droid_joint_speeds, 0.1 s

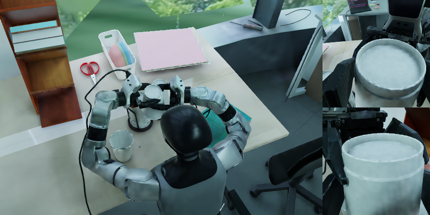R joints -48 -48 4 -25 68 43 26, 294 -7 280, 37 93 -1, 93 -37 8, 69. L joints -73 44 -12 -2 -51 53 -61, 291 -14 304, 1 -98 -18, -100 0 -7, 62. Camera -391 246 1117, 58 -25 -77, -38 -92 1

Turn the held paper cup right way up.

[0.00, 0.00, 0.00, 0.00, 0.00, 0.00, 0.00, 0.25, 0.00, 0.00, 0.00, 0.00, 0.00, 0.00, 0.00, 0.35]
